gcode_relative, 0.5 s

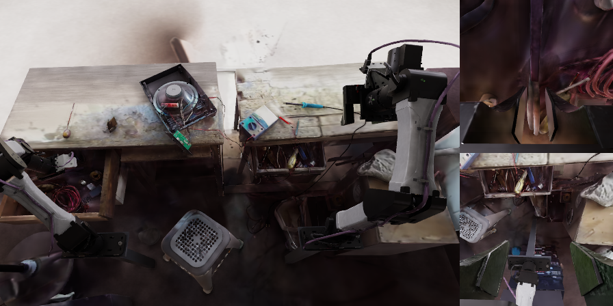R 279 -439 313, 47 1 -88, 3 -100 0, 87. L 312 682 -85, 19 -12 -97, -95 -27 -15, 26. Camera -152 -49 933, 47 -2 -88, -3 -100 0

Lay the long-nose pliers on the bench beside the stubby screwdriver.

T2 G91 G1 X-1.6 Y-1.9 Z86.8 A-1.7 B-1.6 C10.7 S0.0
